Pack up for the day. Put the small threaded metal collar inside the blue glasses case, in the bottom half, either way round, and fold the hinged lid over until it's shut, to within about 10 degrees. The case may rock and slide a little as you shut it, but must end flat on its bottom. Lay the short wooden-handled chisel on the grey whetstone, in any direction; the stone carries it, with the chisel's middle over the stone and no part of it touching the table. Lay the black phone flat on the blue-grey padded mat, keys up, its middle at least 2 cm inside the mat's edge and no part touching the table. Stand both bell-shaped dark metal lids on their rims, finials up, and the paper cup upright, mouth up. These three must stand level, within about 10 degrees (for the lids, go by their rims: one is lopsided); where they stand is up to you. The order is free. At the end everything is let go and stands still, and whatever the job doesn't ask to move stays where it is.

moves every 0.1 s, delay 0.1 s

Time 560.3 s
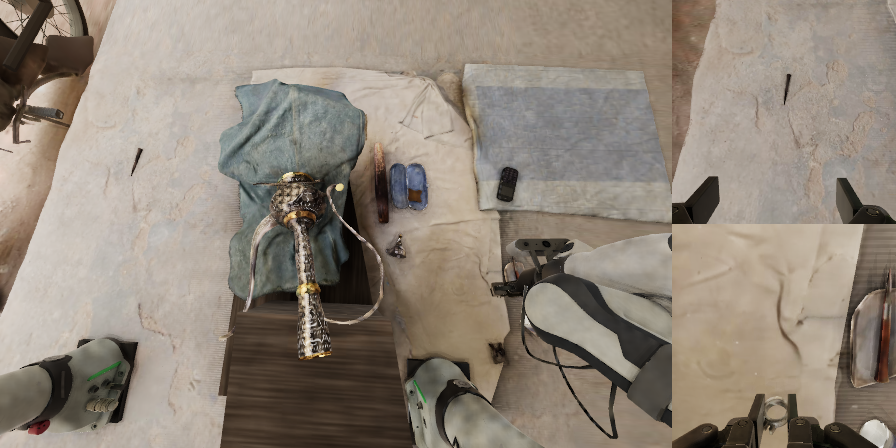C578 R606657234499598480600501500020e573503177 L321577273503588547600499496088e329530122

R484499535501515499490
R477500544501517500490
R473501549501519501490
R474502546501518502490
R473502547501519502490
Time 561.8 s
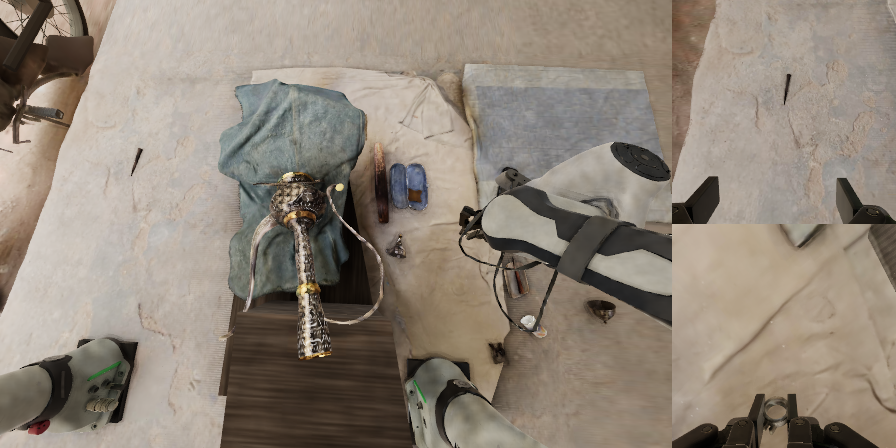C578 R588657275494599489579498439020e572507199 L321577273503588547600499496088e329530122

R469499543499519505490
R468499545498519505490
R467499546498520506490
R468499543498519506490
R467499545498519506490
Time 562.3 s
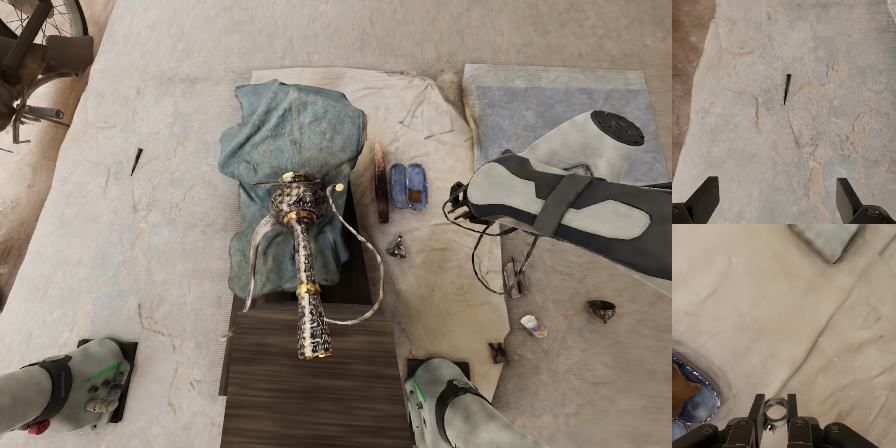C578 R582657289490599491563499422020e571511208 L321577273503588547600499496088e329530122

R466499546498520506490
R467499544498518506490
R465499545498519506490
R465499545498519507490
R466499542498518507490
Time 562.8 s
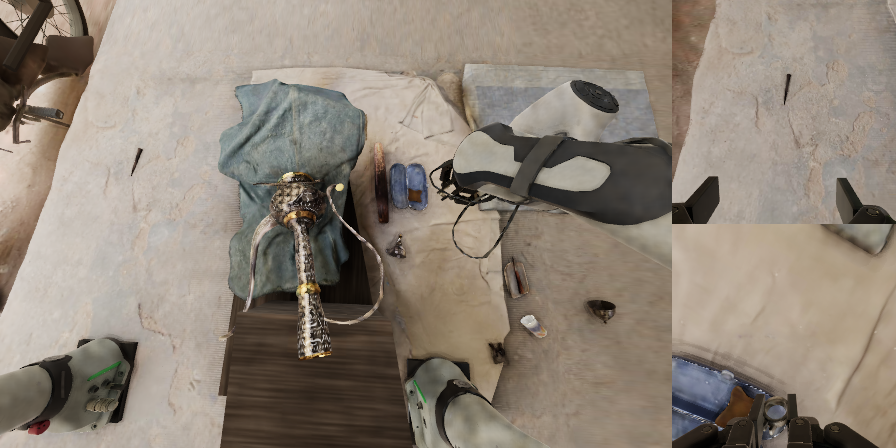C578 R575657304487599494543500410020e570515216 L321577273503588547600499496088e329530122

R472499532498513506490
R474503526498509506490
R476506522499507506490
R476507520499505506490
R477507518499505506490
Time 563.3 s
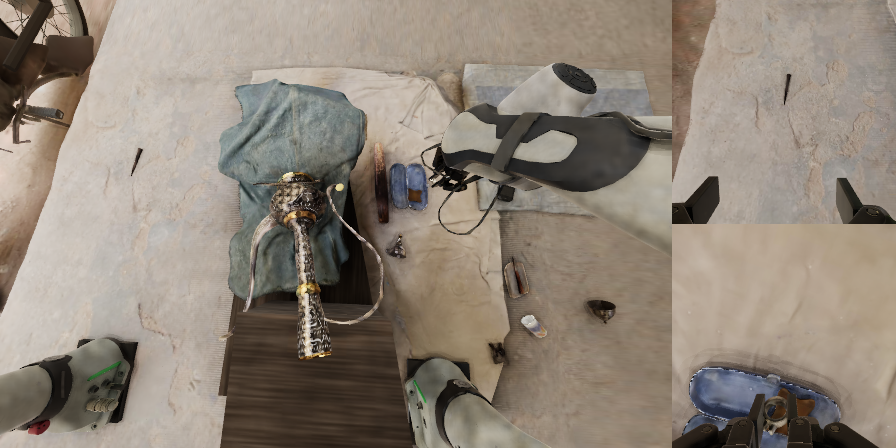C578 R570658314485599495530500405020e569519222 L321577273503588547600499496088e329530122

R478505517499504505490
R478504516499504505490
R479502515499504505490
R479502515500503505490
R479502514500503505490
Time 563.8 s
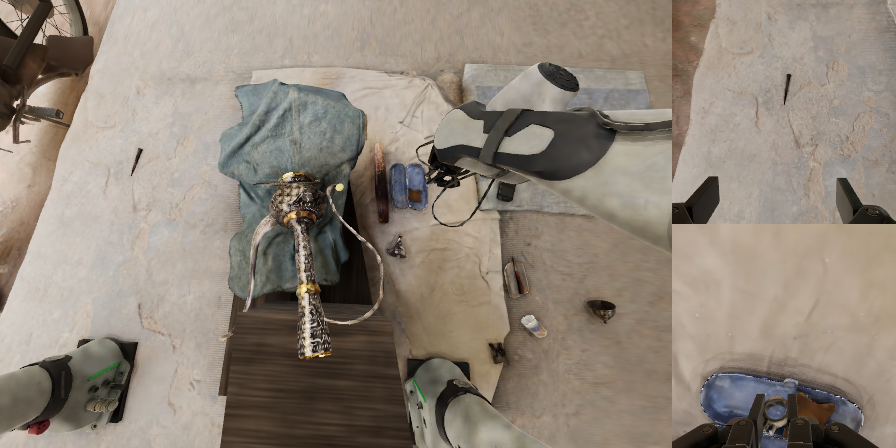C578 R569662318485599495526499404020e568522226 L321577273503588547600499496088e329530122

R480501512500503506490
R481499510500503505490
R482498509500502505490
R482497508500502505490
R482496507500501505490
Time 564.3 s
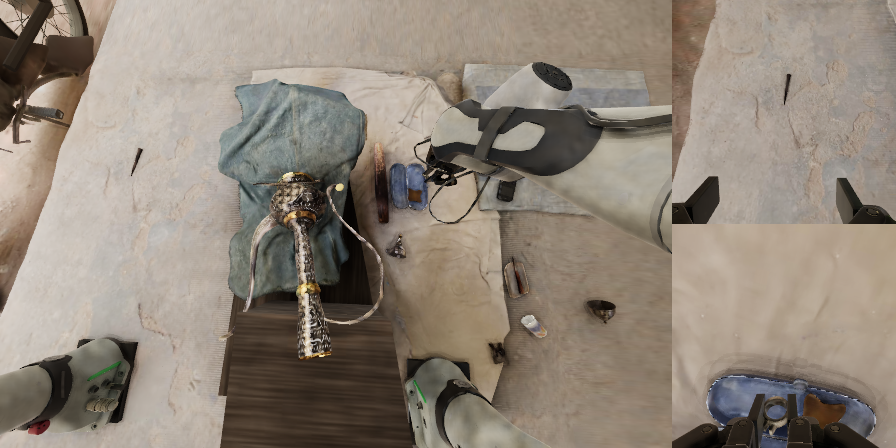C578 R568663319484599495525499403020e568524228 L321577273503588547600499496088e329530122

R482496506500501505490
R485497505499501504490
R490498502499500503490
R496499501
hold
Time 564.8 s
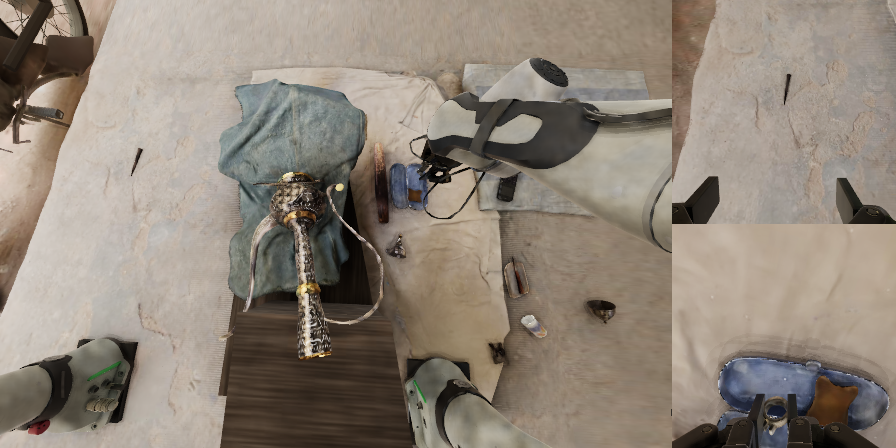C578 R563662321481598496523500403020e567524228 L321577273503588547600499496088e329530122

hold
R502500499
R502500499
R502500499
R502500499
R502500499
